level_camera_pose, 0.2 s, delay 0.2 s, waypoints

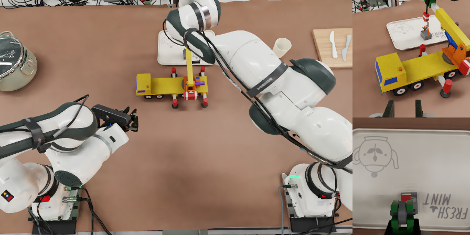R 39 862 714, -2 98 19, 100 1 4, 23. L -181 801 323, 29 58 76, 94 -2 -35, 27. Camera 1033, -1 94 35, 100 1 0
R510715429498598519600501504023 L455700331529558576594498465027

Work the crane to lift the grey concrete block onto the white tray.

R510715429498598520600501505004 L455700331529560575594498465026
